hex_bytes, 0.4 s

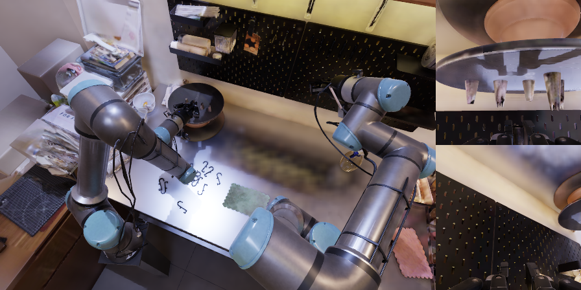R 343 584 654, -25 58 78, -95 0 -30, 23. L -116 844 805, 36 29 89, -93 0 38, 15. Camera 1038, 0 83 56, 100 0 0

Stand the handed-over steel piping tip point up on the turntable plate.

8BC231854A867B9991BB57FC7F7807800800800FFA
